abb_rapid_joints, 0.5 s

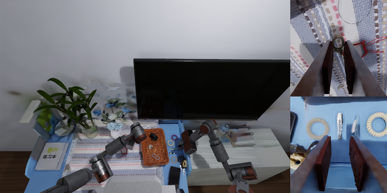R joints 139 -58 -115 -93 71 112 -52, 422 -293 103, 0 37 -93, 100 0 0, 19. L joints -126 -113 147 -79 -12 120 45, 473 64 95, 8 14 -99, -95 31 -3, 11. Camera -51 -37 1222, 67 -1 -75, -2 -100 -1
T_ROB_R: MoveAbsJ [138.7,-58.0,-114.8,-93.2,71.0,112.2,-52.0], vmax, fine, tool0;
T_ROB_R: g_MoveTo 18.6;
T_ROB_L: MoveAbsJ [-125.6,-112.6,147.0,-78.6,-11.9,120.2,44.8], vmax, fine, tool0;
T_ROB_L: g_MoveTo 10.9;

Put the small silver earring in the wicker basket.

T_ROB_R: MoveAbsJ [138.7,-58.2,-114.7,-93.1,71.1,112.2,-52.0], vmax, fine, tool0;
T_ROB_R: g_MoveTo 17.9;
T_ROB_L: MoveAbsJ [-129.5,-114.6,151.7,-73.3,-27.4,103.5,23.1], vmax, fine, tool0;
T_ROB_L: g_MoveTo 5.9;
